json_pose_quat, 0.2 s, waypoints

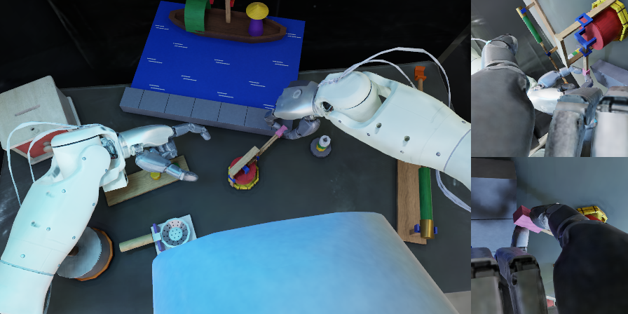R 508 -106 63, -6 10 -99, -79 -62 -1, 10, tips -37 -87 193, -36 -103 193, -20 -77 98, -1 -80 91, 17 -86 81. L 426 103 134, -42 -72 -56, 91 -29 -30, 93, tips -63 48 198, -64 156 196, -20 75 101, 1 78 94, 18 84 83. Camera 173 44 791, 36 -4 -93, -11 -99 0
{"right": {"position": [0.508, -0.106, 0.063], "rotation": [0.032, -0.898, 0.436, 0.050], "gripper": 0.010, "thumb": [-0.037, -0.087, 0.193], "index": [-0.036, -0.103, 0.193], "middle": [-0.020, -0.077, 0.098], "ring": [-0.001, -0.080, 0.091], "little": [0.017, -0.086, 0.081]}, "left": {"position": [0.426, 0.103, 0.134], "rotation": [0.155, 0.671, 0.574, -0.443], "gripper": 0.093, "thumb": [-0.063, 0.048, 0.198], "index": [-0.064, 0.156, 0.196], "middle": [-0.020, 0.075, 0.101], "ring": [0.001, 0.078, 0.094], "little": [0.018, 0.084, 0.083]}}

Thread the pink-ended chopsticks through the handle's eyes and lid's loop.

{"right": {"position": [0.504, -0.101, 0.062], "rotation": [0.033, -0.896, 0.440, 0.055], "gripper": 0.000}, "left": {"position": [0.426, 0.103, 0.135], "rotation": [0.154, 0.671, 0.575, -0.443], "gripper": 0.095, "thumb": [-0.062, 0.048, 0.198]}}
